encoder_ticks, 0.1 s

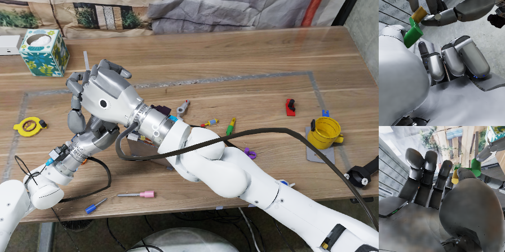R joints -38 -31 -47 -128 -112 4 10, 484 171 368, 61 60 -52, 4 63 78, 12, tips -75 152 231, -75 175 228, -92 134 186, -105 129 162, -107 127 139. L joints 54 36 16 -82 -119 46 -36, 497 181 323, 14 -11 98, 23 -96 -14, 30, tips -72 141 219, -70 182 219, -36 153 135, -15 153 131, 1 157 123. Camera 23 -17 876, 55 -3 -84, -5 -100 0
1616,1698,1508,586,770,2090,2161,12,-75,152,231,-75,175,228,-92,134,186,-105,129,162,-107,127,139,2660,2458,2233,1120,697,2566,1641,30,-72,141,219,-70,182,219,-36,153,135,-15,153,131,1,157,123

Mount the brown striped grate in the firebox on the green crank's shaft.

1616,1698,1508,586,770,2090,2161,0,-75,152,231,-75,175,228,-92,134,186,-105,129,162,-107,127,139,2664,2460,2225,1103,681,2565,1663,32,-72,141,219,-70,181,219,-36,153,135,-15,154,131,1,157,123
